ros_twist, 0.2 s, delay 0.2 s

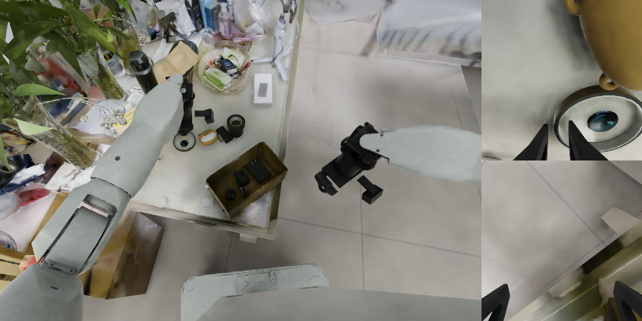R 391 -242 519, 0 0 -100, -50 87 -1, 89. L 650 206 444, 0 14 -99, -100 -3 0, 18. Base. Head -6 63. Camera 162 52 1158, 44 -5 -90, -10 -100 1

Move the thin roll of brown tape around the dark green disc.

right_twist: {linear: {x: 0.000, y: 0.000, z: 0.000}, angular: {x: 0.00, y: 0.00, z: 0.00}}
right_gripper: {position: 0.090}
left_twist: {linear: {x: -0.025, y: -0.001, z: 0.011}, angular: {x: 0.10, y: 0.08, z: 0.03}}
left_gripper: {position: 0.019}
cmd_vel: {linear: {x: 0.000, y: 0.000}, angular: {z: 0.00}}
head: {pan: 0.00, tilt: 0.00}
